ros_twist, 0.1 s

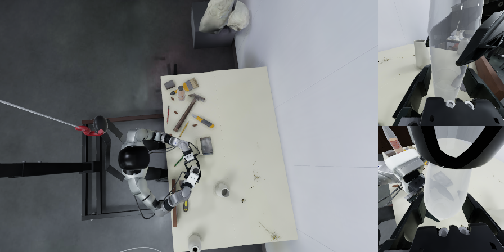R 330 -88 170, 48 73 -49, 84 -55 0, 53. L 325 -102 131, 31 -95 -2, -95 -31 2, 53. Camera 283 -45 1360, 3 18 -98, 99 -11 1

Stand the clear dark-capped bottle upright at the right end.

right_twist: {linear: {x: 0.000, y: 0.000, z: 0.000}, angular: {x: 0.00, y: 0.00, z: 0.00}}
right_gripper: {position: 0.012}
left_twist: {linear: {x: 0.002, y: 0.010, z: -0.021}, angular: {x: 0.04, y: 0.10, z: 0.04}}
left_gripper: {position: 0.013}
